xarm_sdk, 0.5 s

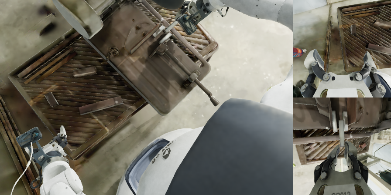R 446 -418 110, 38 47 -79, 91 -4 42, 13. L 450 237 125, 80 -13 -59, -18 -98 -3, 126. Camera 145 43 1112, 16 -15 -98, -69 -73 0
right.set_servo_cartesian([445.9, -418.4, 109.7, 152.2, -26.1, 100.8])
right.set_gripper_position(89)
left.set_servo_cartesian([450.2, 237.2, 124.7, -177.3, -53.7, -12.7])
left.set_gripper_position(850)

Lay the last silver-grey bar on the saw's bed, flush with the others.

right.set_servo_cartesian([455.9, -384.7, 99.4, 158.3, -26.6, 101.8])
right.set_gripper_position(0)
